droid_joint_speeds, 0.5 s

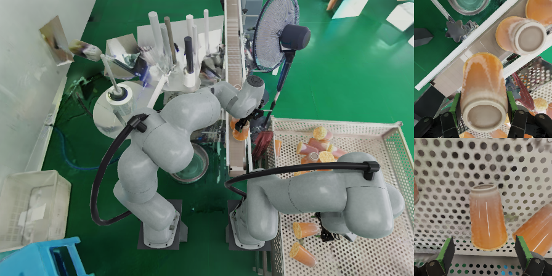R joints -94 26 -2 -150 -3 166 -5, -43 -581 -75, -1 16 -99, -100 -4 0, 88. L joints -35 14 -10 -115 2 129 -96, 421 -201 174, 0 0 -100, 77 -64 0, 65. Camera -162 -27 1178, 45 1 -89, 1 -100 -1

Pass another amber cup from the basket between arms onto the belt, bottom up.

[-0.01, 0.05, 0.00, 0.01, -0.01, 0.04, -0.02, 0.00, 0.00, 0.01, 0.01, -0.02, 0.00, 0.02, 0.01, 0.50]
